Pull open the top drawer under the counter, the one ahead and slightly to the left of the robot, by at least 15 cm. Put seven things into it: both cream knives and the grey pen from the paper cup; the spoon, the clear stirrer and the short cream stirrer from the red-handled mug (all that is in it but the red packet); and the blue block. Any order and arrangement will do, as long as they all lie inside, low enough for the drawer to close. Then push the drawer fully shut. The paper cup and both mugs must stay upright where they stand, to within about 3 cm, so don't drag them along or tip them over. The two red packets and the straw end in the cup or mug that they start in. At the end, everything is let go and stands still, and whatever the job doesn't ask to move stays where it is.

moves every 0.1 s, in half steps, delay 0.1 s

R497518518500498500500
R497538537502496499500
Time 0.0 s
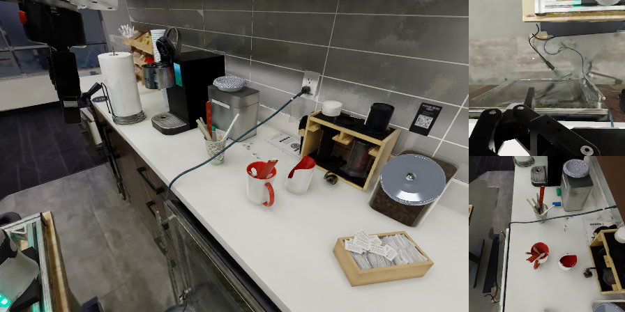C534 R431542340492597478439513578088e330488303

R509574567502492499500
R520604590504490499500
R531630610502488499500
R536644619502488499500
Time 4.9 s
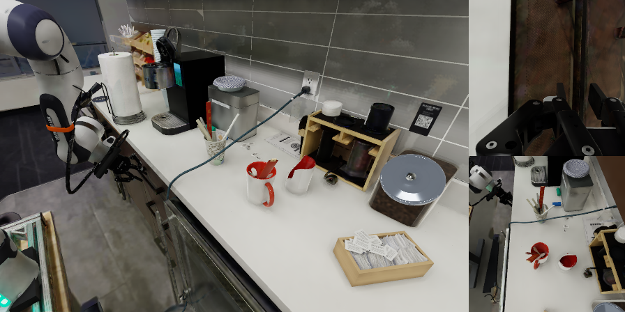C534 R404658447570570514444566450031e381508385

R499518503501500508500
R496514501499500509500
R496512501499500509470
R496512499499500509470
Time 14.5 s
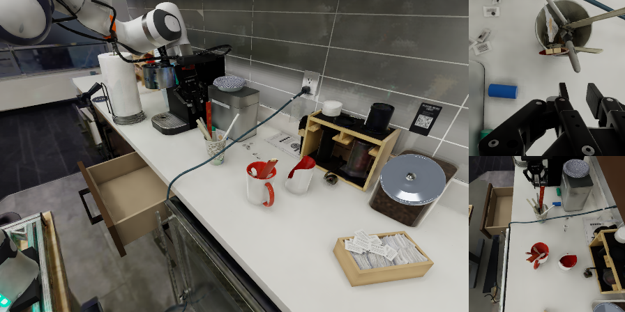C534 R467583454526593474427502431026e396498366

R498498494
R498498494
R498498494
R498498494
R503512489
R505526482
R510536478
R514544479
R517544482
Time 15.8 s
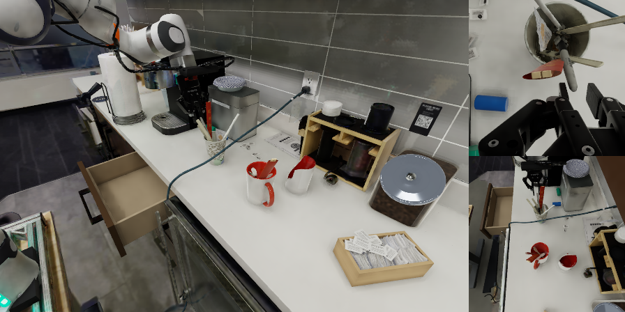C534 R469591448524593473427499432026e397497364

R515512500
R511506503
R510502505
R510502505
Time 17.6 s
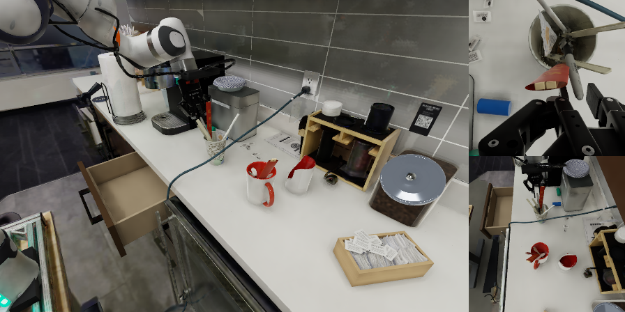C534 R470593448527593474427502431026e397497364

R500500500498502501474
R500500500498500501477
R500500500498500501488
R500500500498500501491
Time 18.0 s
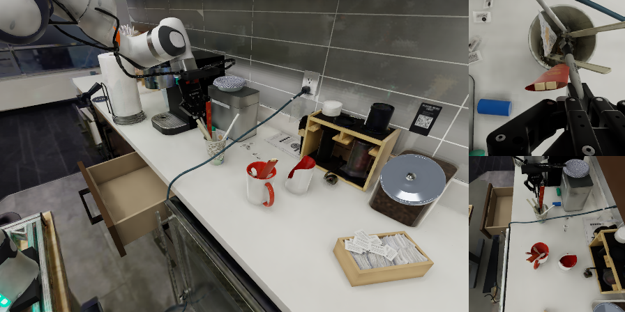C534 R470593448527593474427502432009e397497364

R500500500498500501491
R500500500498500501491
hold
hold
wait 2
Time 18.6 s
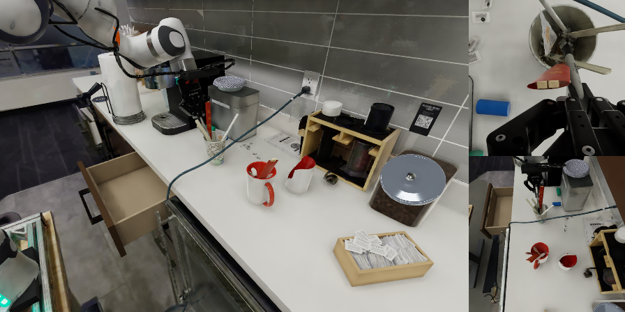C534 R470593448527593474427502431009e397497364

R498494507
R495490510
R492484513
R488482516
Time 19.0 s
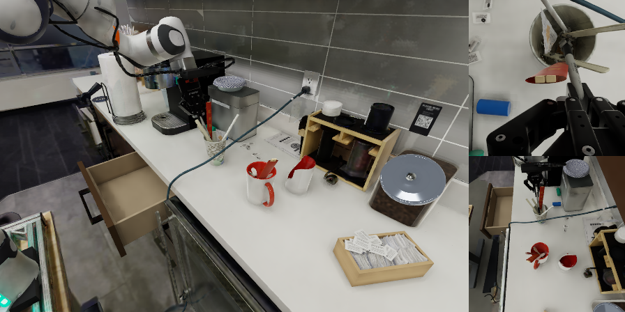C534 R470591448527593473427501432009e397497364

R487478517
R487476517
R486476515
R484476516
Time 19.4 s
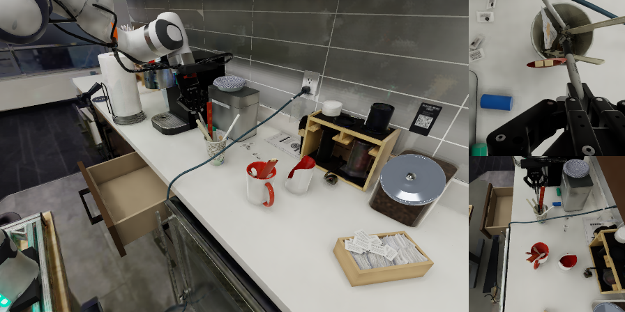C534 R468588450528592473427502431009e396497365

R487482513
R490490507
R491496505
R492502502
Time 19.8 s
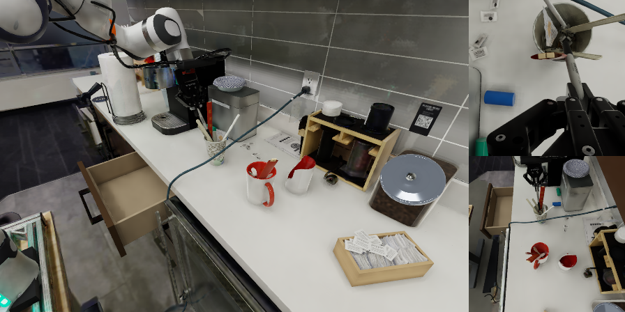C534 R468585452528592473427502431009e396497365

R492502502
R492502502
R492502502
R494502502
R496502501
hold
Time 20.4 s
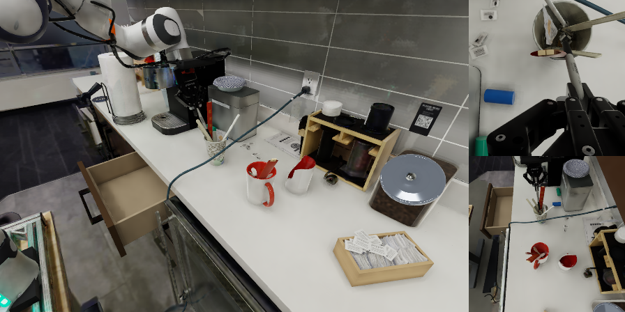C534 R467585452528592473428502431009e396497365

hold
hold
hold
hold
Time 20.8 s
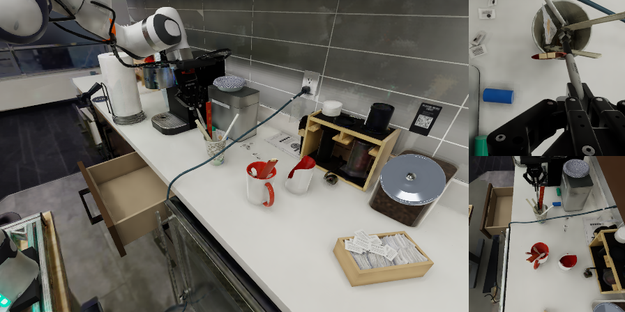C534 R467586452527593473427501432009e396497365

hold
hold
R490480509
R481460519
R470434531
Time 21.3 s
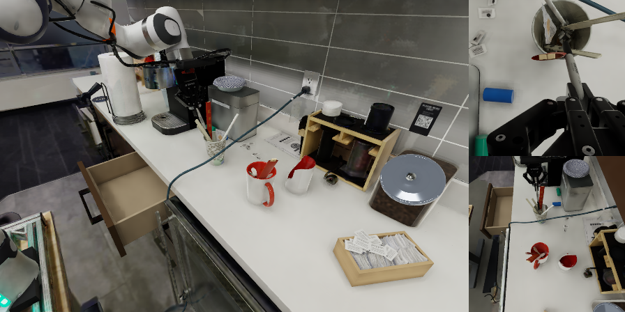C534 R466584453526593474427501432009e395497365

R464416539
R436442510498498494491
R412474480495496491491
R382518439491494486491
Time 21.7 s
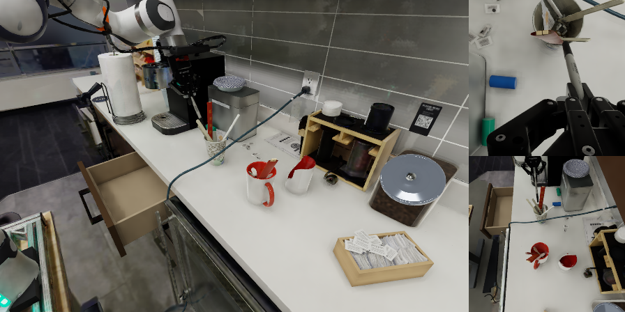C534 R459575457527593474428502431009e392495365

R360544404488494483491
R350558384489492478491
R350562374492492475491
R355564368491490473491
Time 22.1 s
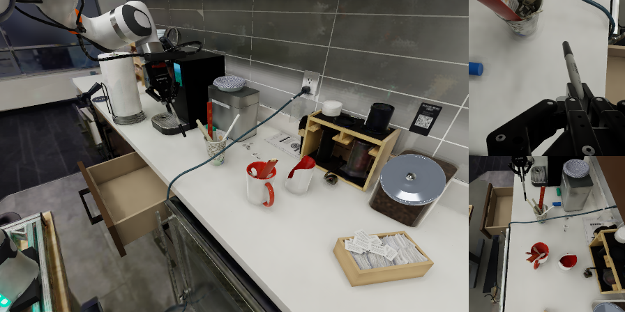C534 R436583447530590468429499430009e383489359

R363566368493488471491
R376584376490486470491
R390602386490482468491
R418630407487480466491
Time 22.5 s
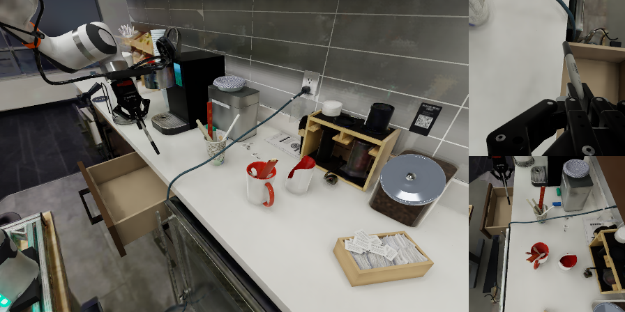C534 R414595431541584463432501427009e374484353

R439652427485478467491
R471674455484478469491
R491690480481478473491
R509704501479478475491
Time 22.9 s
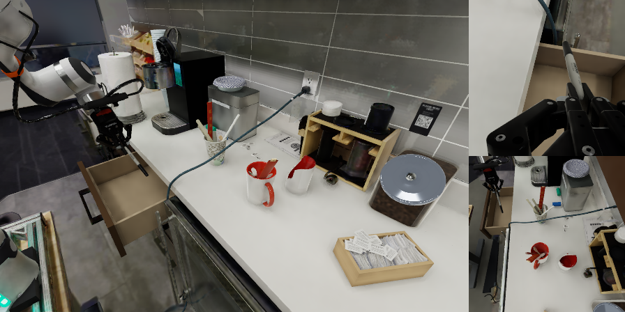C534 R406613422555573460438504421009e373486358

R519710513478480476491
R526700521478482476491
R527684525478484476491
R523650526485486480491
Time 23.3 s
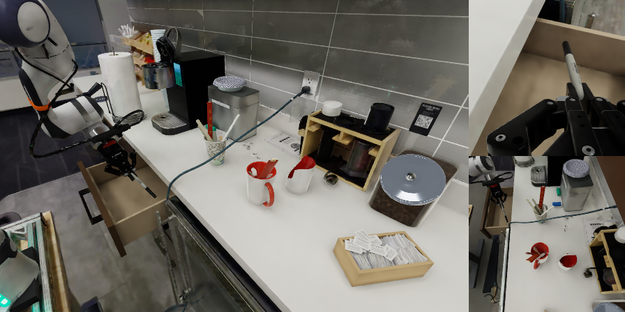C534 R407645420566562458447500415009e382504380

R518620524491490484491
R516584522496492489491
R515560520499492490491
R514532519499492492491
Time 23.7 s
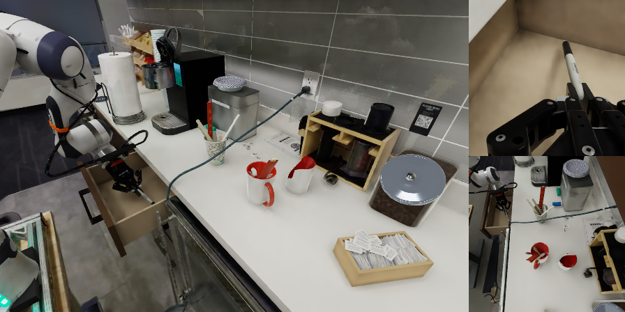C534 R408662421569558456448498415009e385520392

R513514515501492491491
R512502511501492491525
R512498511502492493525
R511498509502492493524
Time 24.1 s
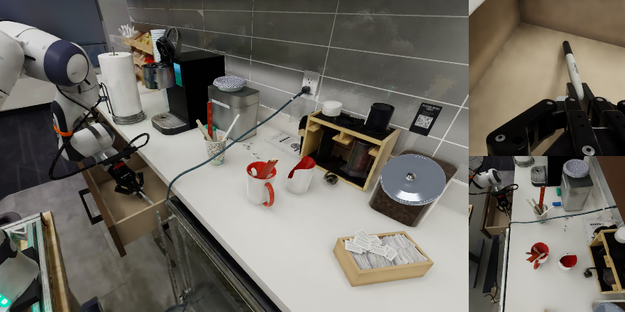C534 R408664422569557456447498415020e385523394

R513498506500492494514
R509500503500492494500
R504500501501494496500
hold
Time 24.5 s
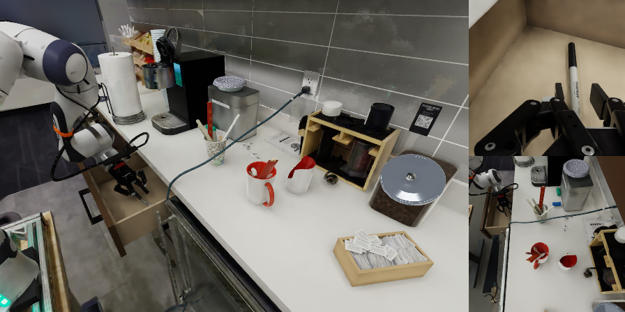C534 R409663424572555458450500413034e384523394

hold
R501498496
R501498496
R501498496
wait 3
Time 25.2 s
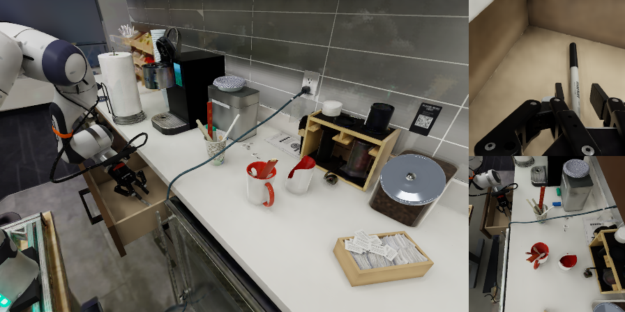C534 R409664423573555459451500413034e383522394

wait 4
R500474500503500501500
R500450500505500503500
R500406500508500506500
R497370499511500507500
R494332496514498510500
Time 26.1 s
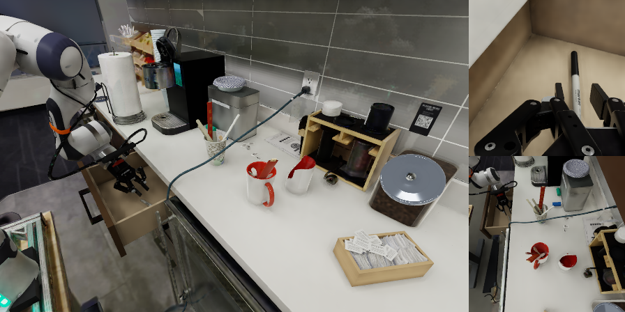C534 R411655425574556461451504413034e382515389

R493308490514498512500
R499298490520498517500
R508296491524498522500
R535306499534498529500
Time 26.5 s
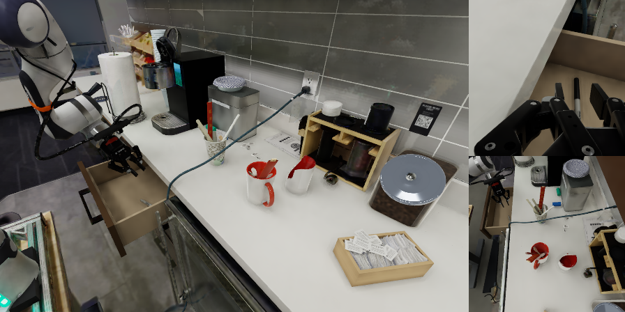C534 R411628426572562467451511413034e378496371

R561316508543498535500
R592332517553498542500
R611346525561498546500
R622356534566498548491
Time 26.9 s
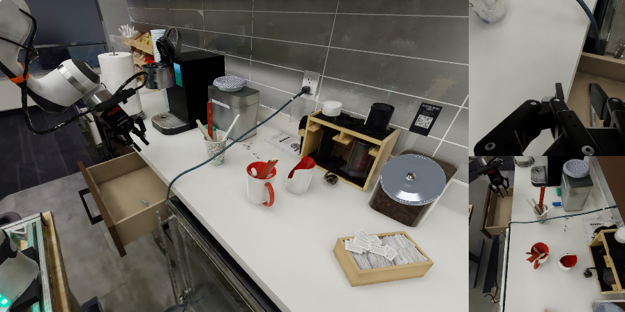C534 R424602430559579484447522418034e370482346

R625362544568496549491
R624366553570496547494
R624368559570496547500
R626368567569496545500
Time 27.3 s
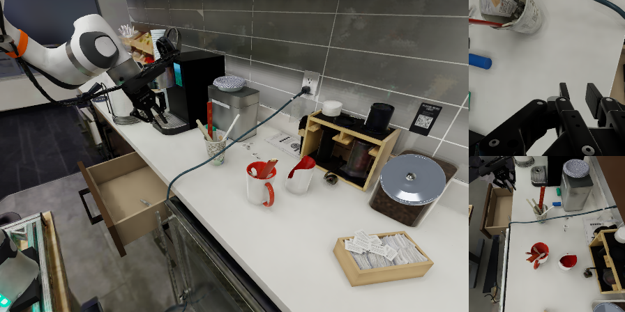C534 R443583434537592514439535429025e366478331

R629364574569496545500
R624398540563496539500
R619434504557494534500
R589496457536494522500
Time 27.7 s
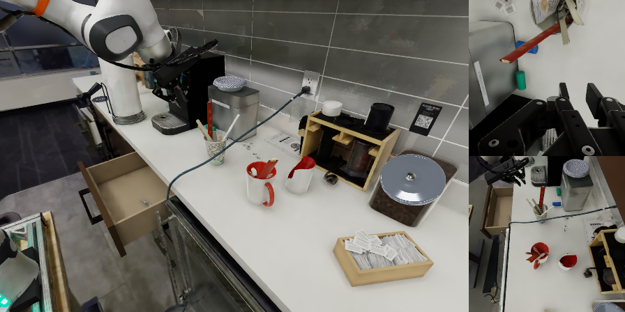C534 R462566435517588544429542444025e369478327

R558538427518492511500
R530554442510492505500
R509558463508492504500
R501536491507494502500
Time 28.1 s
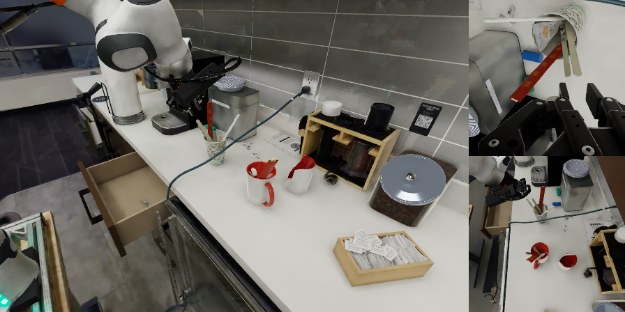C534 R469573423511586551426541447025e372478325

R504516507506494498500
R508500518505496496500
R509494522505496496500
R511494522505496496500
